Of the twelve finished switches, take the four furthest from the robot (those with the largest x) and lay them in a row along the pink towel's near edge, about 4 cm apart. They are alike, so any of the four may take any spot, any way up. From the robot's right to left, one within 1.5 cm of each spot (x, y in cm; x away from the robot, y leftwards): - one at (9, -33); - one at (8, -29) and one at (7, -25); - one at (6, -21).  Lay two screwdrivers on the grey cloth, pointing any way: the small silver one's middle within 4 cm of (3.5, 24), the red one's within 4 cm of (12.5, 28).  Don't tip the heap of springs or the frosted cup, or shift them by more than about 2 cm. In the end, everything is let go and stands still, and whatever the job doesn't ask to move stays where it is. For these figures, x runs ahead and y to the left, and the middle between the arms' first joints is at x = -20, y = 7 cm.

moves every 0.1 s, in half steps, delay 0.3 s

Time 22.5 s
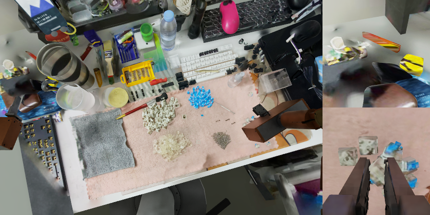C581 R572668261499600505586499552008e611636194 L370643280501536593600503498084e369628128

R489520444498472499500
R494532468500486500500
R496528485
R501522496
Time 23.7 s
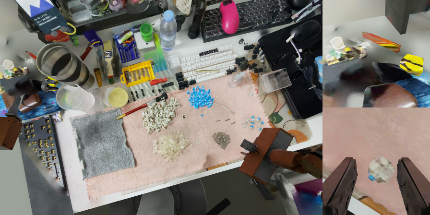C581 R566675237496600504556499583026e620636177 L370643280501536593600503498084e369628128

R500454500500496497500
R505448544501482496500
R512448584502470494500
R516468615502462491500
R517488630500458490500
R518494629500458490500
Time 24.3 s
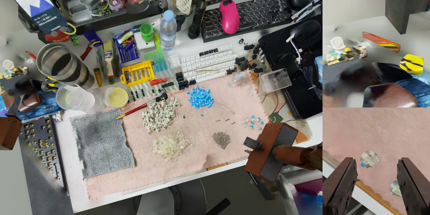C581 R567666242498600503547498588026e620634188 L370643280501536593600503498084e369628128

R515494622498456489500
R513498602498458489500
R510504586497460490500
R508506559496464492500
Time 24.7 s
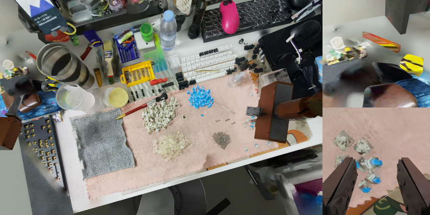C581 R570664265504600503520496598026e622628211 L370643280501536593600503498084e369628128

R507506540498470493500
R503504520499484494500
R501500506
hold
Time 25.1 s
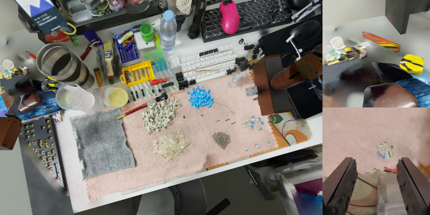C581 R573665284510599503489498599026e622619226 L370643280501536593600503498084e369628128

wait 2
R498516499
R500532497
R501536498
R503538500
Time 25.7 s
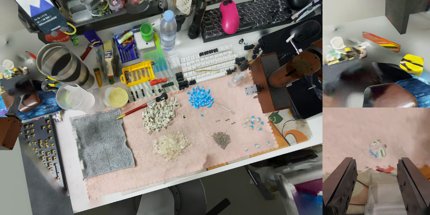C581 R573666286512599503481499598026e622618228 L370643280501536593600503498084e369628128

R503528500
R503518500
R500508500
hold
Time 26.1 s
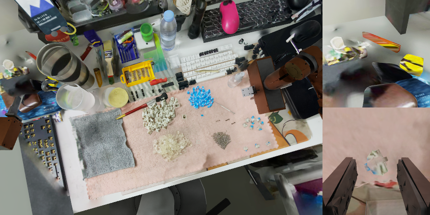C581 R574673286513599504481499598026e622620226 L370643280501536593600503498084e369628128

hold
hold
R500504500
R500508500
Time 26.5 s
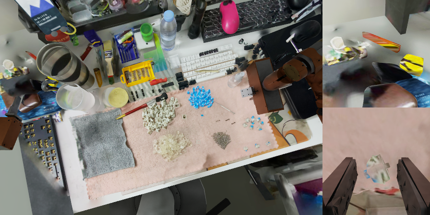C581 R574674286513599504481499598026e622620225 L370643280501536593600503498084e369628128

R500504500500500500480
R500500500500500500480
hold
hold
hold
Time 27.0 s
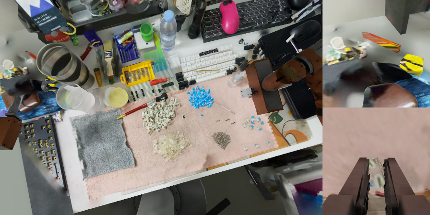C581 R574675286513599504481499598008e622620225 L370643280501536593600503498084e369628128

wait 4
R500488500
R498476499
R497468498
R494460501
R497476500
R499494502
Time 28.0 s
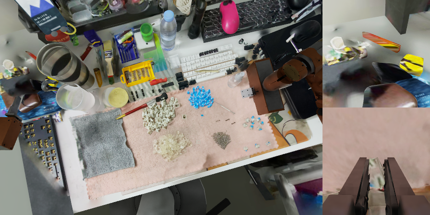C581 R574673285513599503481500598008e622620226 L370643280501536593600503498084e369628128

hold
hold
hold
R499482484
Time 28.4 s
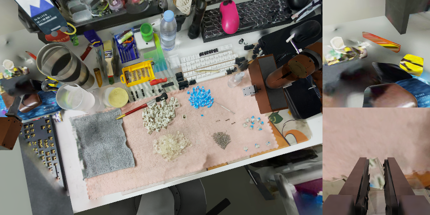C581 R573668286513599504481499598008e622619227 L370643280501536593600503498084e369628128

R497462470
R481476435500506503500
R468496403500512503500
R463510387498520499500
R460516387498526499500
R459516389499528502500
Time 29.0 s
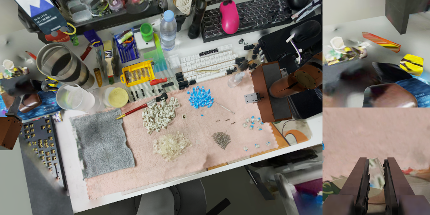C581 R571663276512599503485498599008e622621223 L370643280501536593600503498084e369628128

R461516390500528500500
R467516402500526500500
R470514414500524500500
R478526440500512500500
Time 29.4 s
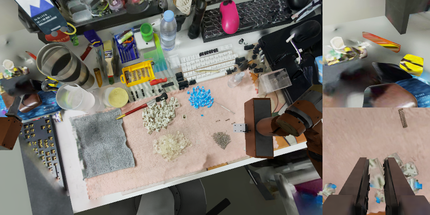C581 R562666251513599500505499600008e616630210 L370643280501536593600503498084e369628128

R486536462
R496530482
R499524494
R500512500500502500515
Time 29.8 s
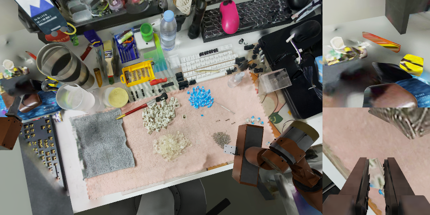C581 R556670236512599500518498598008e611636197 L370643280501536593600503498084e369628128

R500504500500502500515
hold
hold
hold
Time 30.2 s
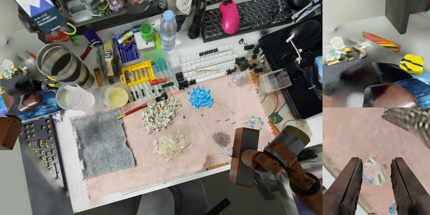C581 R555675234512599499518498598020e612636194 L370643280501536593600503498084e369628128

hold
R500480500
R500462500
R496450532504508508500
R488442562508514516500
R484464591510518520500
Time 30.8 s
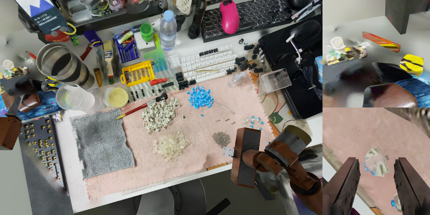C581 R556673234513599499519499598022e611636195 L370643280501536593600503498084e369628128

R479488610511520521500
R482494607510522523500
R482494600511524526500
R485502579509522524500
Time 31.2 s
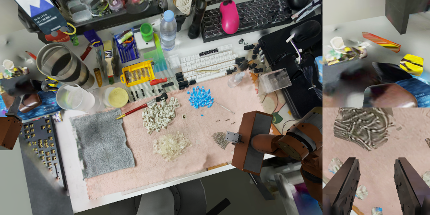C581 R553663249501600504530496595022e609635201 L370643280501536593600503498084e369628128

R487506563507520523500
R491508546504518521500
R494510531504516518500
R498506513503508510500
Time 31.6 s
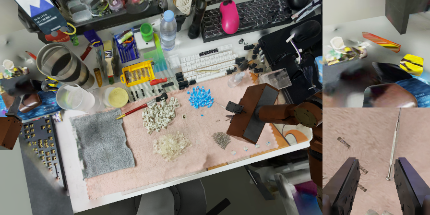C581 R549663270484598514546495588022e607634203 L370643280501536593600503498084e369628128

hold
hold
hold
hold
